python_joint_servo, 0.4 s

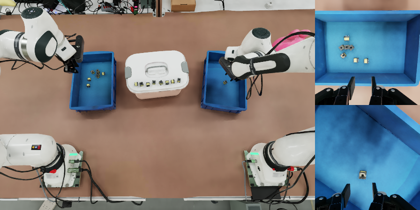R joints 7 5 10 -146 0 150 -100, 436 -388 86, 0 0 -100, 87 49 0, 44. L joints 0 -16 -12 -146 -4 130 77, 418 439 212, -1 0 -100, -100 -6 1, 34. Camera -87 23 1040, 35 0 -94, 0 -100 -1
right.servo_j([0.124, 0.079, 0.178, -2.540, -0.007, 2.624, -1.750])
right.gripper.move(0.044)
left.servo_j([-0.008, -0.282, -0.218, -2.550, -0.065, 2.276, 1.348])
left.gripper.move(0.034)

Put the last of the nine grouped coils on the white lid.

right.servo_j([0.133, 0.166, 0.174, -2.535, -0.046, 2.706, -1.729])
right.gripper.move(0.043)
left.gripper.move(0.033)
